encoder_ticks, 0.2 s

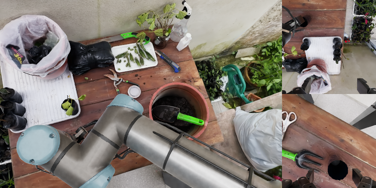R joints 133 -74 97 -112 -90 13, 332 180 161, 0 -1 -100, -50 87 -1, 76. L joints 72 -127 111 -103 -83 -16, 373 359 433, 49 -2 -87, 1 100 -2, 88. Camera 282 46 885, 23 -19 -95, -26 -96 13
3559,1201,3153,769,1021,2194,76,2866,606,3312,876,1108,1865,88

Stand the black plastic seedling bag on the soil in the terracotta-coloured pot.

3566,1230,3156,738,1022,2201,76,2866,606,3312,876,1108,1865,88
